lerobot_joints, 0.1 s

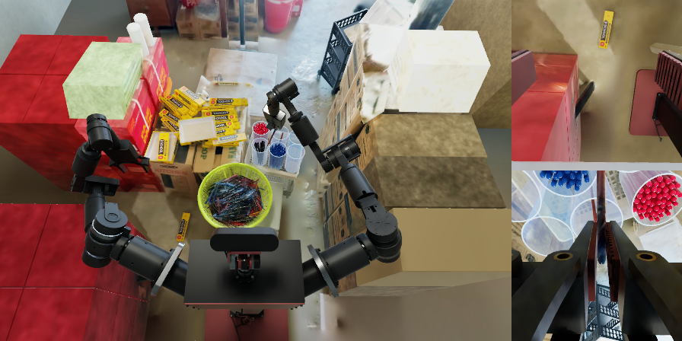R joints -18 81 78 -61 15 109 -113, 650 -139 315, 34 -13 -93, 55 83 9, 7. L joints 36 53 -90 -111 -79 142 -69, 379 471 356, 4 1 -100, 3 -100 -1, 86. Camera -197 -10 1442, 47 -2 -88, 0 -100 2
{"right_j1.pos": -18.3, "right_j2.pos": 81.0, "right_j3.pos": 78.0, "right_j4.pos": -61.1, "right_j5.pos": 15.5, "right_j6.pos": 109.1, "right_j7.pos": -112.7, "right_grip.pos": 8, "left_j1.pos": 35.5, "left_j2.pos": 52.6, "left_j3.pos": -90.4, "left_j4.pos": -111.0, "left_j5.pos": -78.6, "left_j6.pos": 142.4, "left_j7.pos": -69.3, "left_grip.pos": 100}

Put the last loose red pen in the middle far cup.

{"right_j1.pos": -13.9, "right_j2.pos": 79.6, "right_j3.pos": 74.3, "right_j4.pos": -57.2, "right_j5.pos": 11.9, "right_j6.pos": 105.9, "right_j7.pos": -118.8, "right_grip.pos": 0, "left_j1.pos": 35.5, "left_j2.pos": 52.6, "left_j3.pos": -90.4, "left_j4.pos": -111.0, "left_j5.pos": -78.6, "left_j6.pos": 142.4, "left_j7.pos": -69.3, "left_grip.pos": 100}
